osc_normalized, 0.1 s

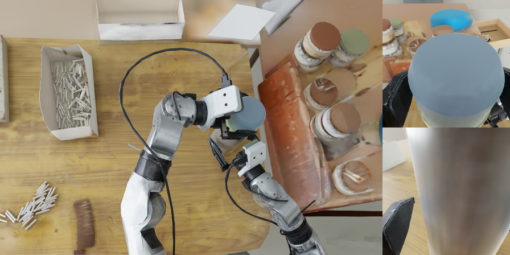R 383 -25 79, 88 47 -8, 47 -88 -3, 82. L 380 -41 208, 6 -96 -26, -100 -5 -1, 71. Camera 130 191 876, 31 -15 -94, -5 -99 14

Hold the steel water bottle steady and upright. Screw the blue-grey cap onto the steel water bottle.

[0.002, -0.004, 0.006, -0.004, -0.008, -0.037, -1.00, 0.000, 0.000, 0.000, 0.000, 0.000, 0.000, 0.24]
